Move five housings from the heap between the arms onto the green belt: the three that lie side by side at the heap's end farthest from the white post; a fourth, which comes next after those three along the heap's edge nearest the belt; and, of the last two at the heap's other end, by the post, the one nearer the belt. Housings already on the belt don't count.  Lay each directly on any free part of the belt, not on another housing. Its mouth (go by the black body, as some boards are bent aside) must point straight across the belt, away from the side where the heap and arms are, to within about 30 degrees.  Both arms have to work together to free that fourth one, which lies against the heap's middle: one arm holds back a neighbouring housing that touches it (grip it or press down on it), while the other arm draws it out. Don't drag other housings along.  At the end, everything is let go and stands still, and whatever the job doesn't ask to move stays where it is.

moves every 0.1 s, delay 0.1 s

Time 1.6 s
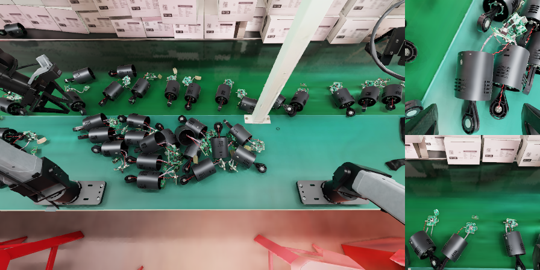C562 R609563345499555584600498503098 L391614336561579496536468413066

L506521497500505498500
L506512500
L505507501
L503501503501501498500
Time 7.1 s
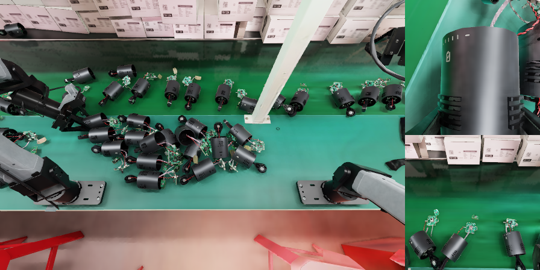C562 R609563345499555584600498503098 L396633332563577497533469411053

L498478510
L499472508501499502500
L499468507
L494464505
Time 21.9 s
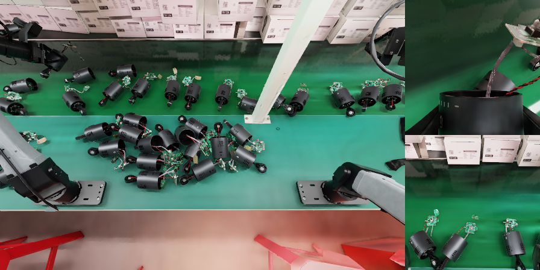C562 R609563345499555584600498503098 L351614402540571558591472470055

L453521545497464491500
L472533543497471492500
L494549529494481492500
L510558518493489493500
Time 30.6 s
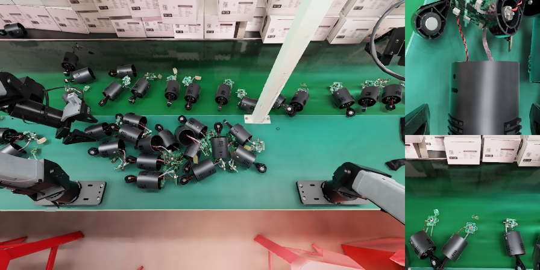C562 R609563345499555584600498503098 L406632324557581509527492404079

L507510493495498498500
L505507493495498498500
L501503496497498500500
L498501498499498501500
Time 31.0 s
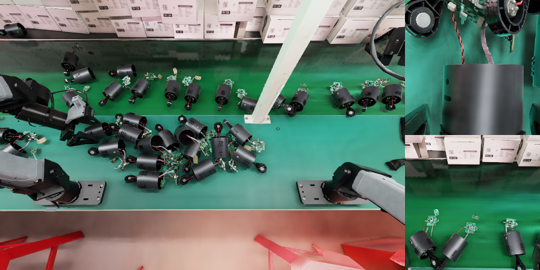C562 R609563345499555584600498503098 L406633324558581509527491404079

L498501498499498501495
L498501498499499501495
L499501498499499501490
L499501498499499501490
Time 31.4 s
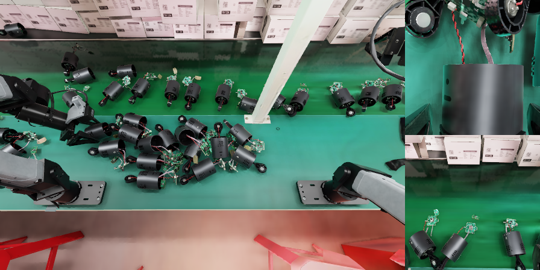C562 R609563345499555584600498503098 L406633324558581509527491404071

L499501498499499501490
L499501498499499501490
L499501498499499501490
L499501498499499501490
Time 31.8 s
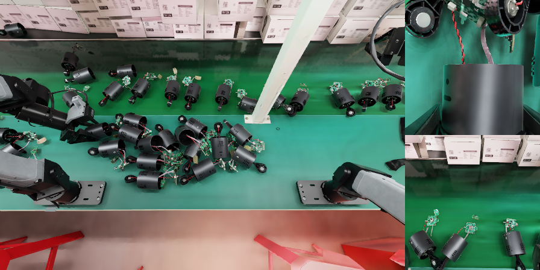C562 R609563345499555584600498503098 L406633323558581508527491404056

L499501498499499501490
L499501498499499501490
L499501498499499501495
L499501498499499501495
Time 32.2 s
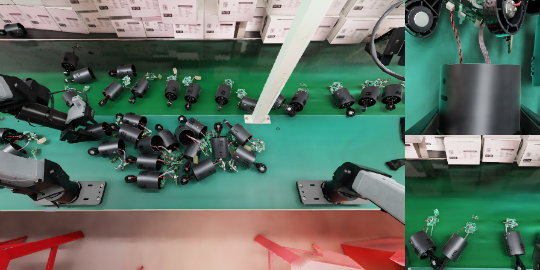C562 R609563345499555584600498503098 L406633323558581508527491404055

L493501497498499502495
L487500497498499503505
L482500497499500503500
L479499497499501503500
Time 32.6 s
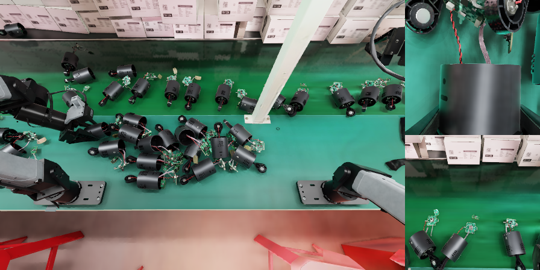C562 R609563345499555584600498503098 L404633323557582509530490405055

L478498498
L479497500501503501500
L480494502502503500500
L481493503503503500500
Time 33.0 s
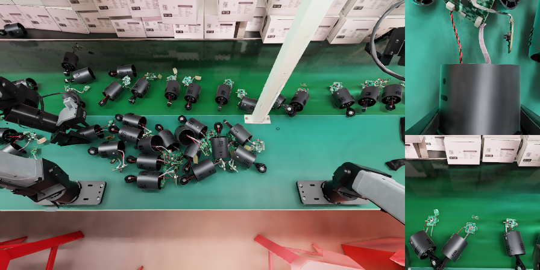C562 R609563345499555584600498503098 L398633320555583507531487406055

L482488505503503500500
L483484506503503500500
L484475511504503501500
L486468514505503502500
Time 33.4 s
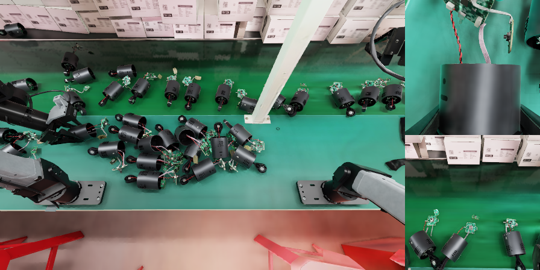C562 R609563345499555584600498503098 L394628320555583507530488405055

L494461521506502500500
L502457526507501498500
L505462526505501497500
L507469524502500495500
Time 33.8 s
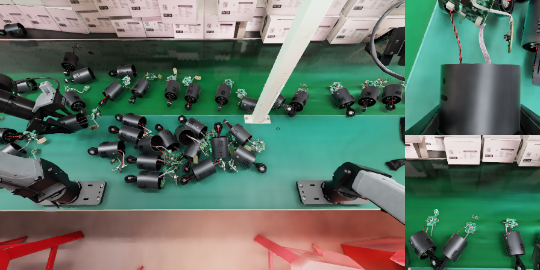C562 R609563345499555584600498503098 L392617326555583508528490405055

L505478519501499496500
L504484515501499496500
L504490510500500496500
L504493508500500497500
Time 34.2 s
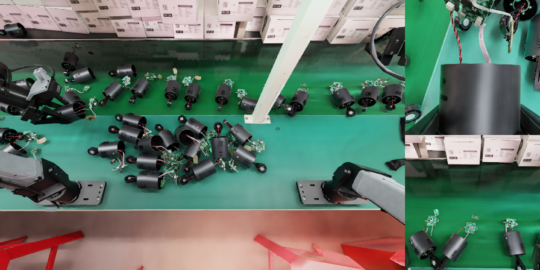C562 R609563345499555584600498503098 L393612329556583509529490405055

L502496505
L500497503501500499500
L500497503
L500497503
L500497503
L501497503
L501497503
L501497503
L500497503
L500497503
L501497503
L501497503
L501497503
L500497503
L500497503
L494497509502496499500
L487496515502492498500
L473497524502483498500
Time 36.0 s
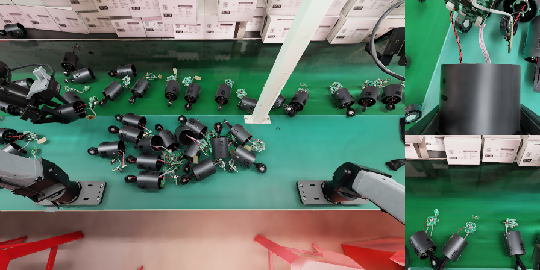C562 R609563345499555584600498503098 L392612330556582509530490405055

L461498530502476498500
L448499536501466497500
L440499540500458496500
L432501541498452497500
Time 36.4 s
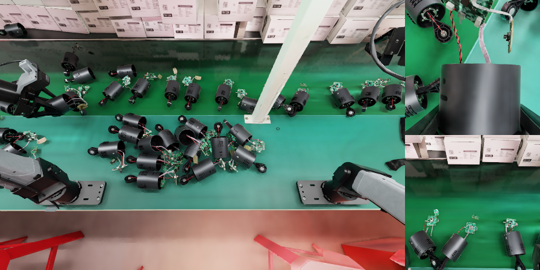C562 R609563345499555584600498503098 L376613340548583528558494418055

L428503538496448497500
L428503538496446496500
L428503538496445494500
L434505540496447493500
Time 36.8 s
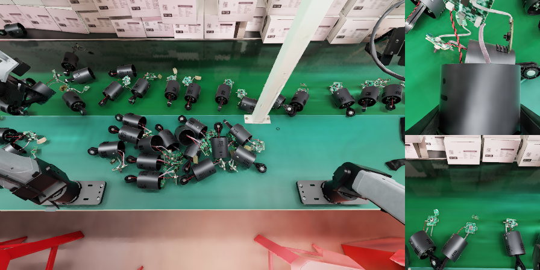C562 R609563345499555584600498503098 L353614354526583550590498457055

L439509541497450492500
L456529532496459492500
L471546524494468492500
L489555516494480493500
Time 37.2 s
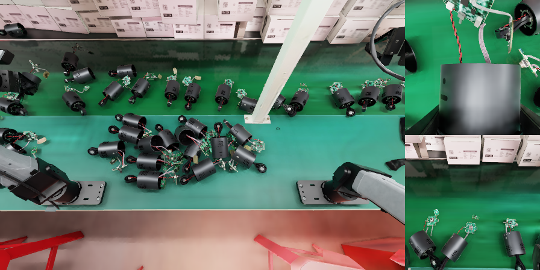C562 R609563345499555584600498503098 L335620366505582557600494499055

L501557512494489494500
L506549507495494496500
L506541505496497497500
L505531503497498498500
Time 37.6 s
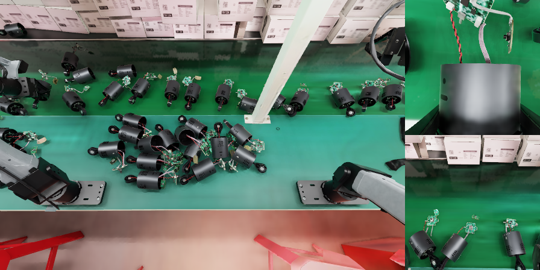C562 R609563345499555584600498503098 L335634370503583555599491508055

L505526502497499499500
L505520500
L505519499497500499500
L503514500498500499500
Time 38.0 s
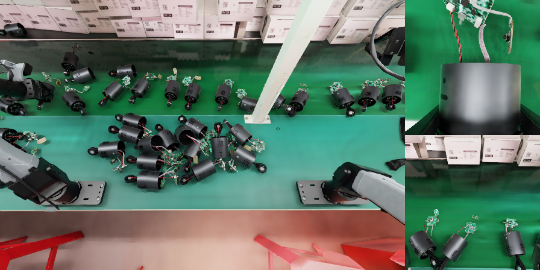C562 R609563345499555584600498503098 L334636371503583556599490509055

L501508501500501499500
L502508501
L502508501
L502509501
L502509501
L502508501
L502509501
L502509501
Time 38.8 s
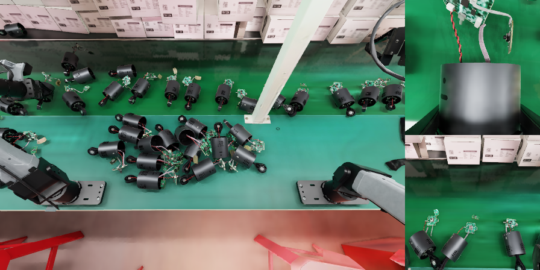C562 R609563345499555584600498503098 L334636371503583556599491509055

L502509501
L502509501
L502509501
L502508501
L502508500
L502508500
L502507500
L502507499
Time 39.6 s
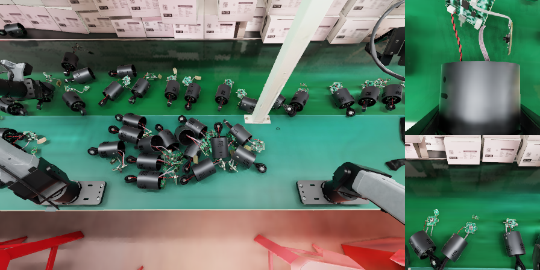C562 R609563345499555584600498503098 L334636372503583556599491509055

L502507499
L502507499
L502507499
L502507499
L502507499
L502507499
L502507499
L502507499499500499525
L502507499499500499525
L502505498498500499514
L501499499
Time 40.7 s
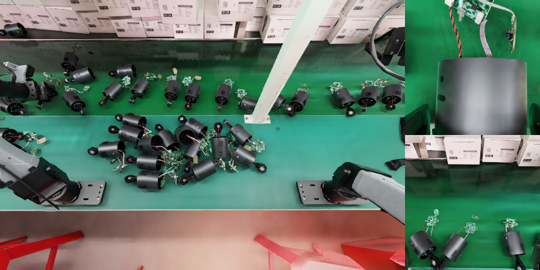C562 R609563345499555584600498503098 L334638372504583556599489509079

L501497499
L501497499
L497482498502500501500
L492466496503500502500
L492448490503500502500
L489427489505500505500
